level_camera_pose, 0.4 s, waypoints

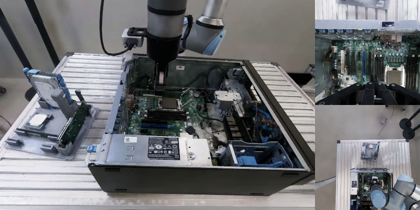R 23 310 353, 0 100 0, 2 0 100, 2. Camera 476, 4 72 69, 100 -6 0
R506578338500600500502500600002

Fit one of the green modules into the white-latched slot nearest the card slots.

R515602341501600500502500600000
